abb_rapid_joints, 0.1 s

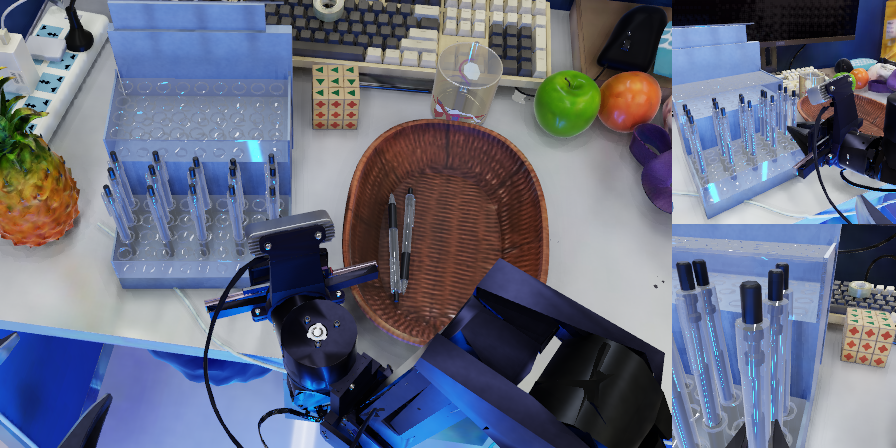R joints 50 129 53 74 36 0, 413 20 81, 97 23 -7, 24 -97 1, 9. L joints -19 3 1 2 15 2, 216 185 185, 83 -55 -2, -55 -83 -1, 88. Camera -3 -1 724, 55 -5 -83, -4 -100 4
T_ROB_R: MoveAbsJ [49.6,129.1,53.3,73.6,35.8,0.1], vmax, fine, tool0;
T_ROB_R: g_MoveTo 9.0;
T_ROB_L: MoveAbsJ [-18.8,3.2,1.1,2.3,15.3,1.6], vmax, fine, tool0;
T_ROB_L: g_MoveTo 87.8;

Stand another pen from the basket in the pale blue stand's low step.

T_ROB_R: MoveAbsJ [49.3,129.1,53.3,73.7,35.0,0.5], vmax, fine, tool0;
T_ROB_R: g_MoveTo 21.9;
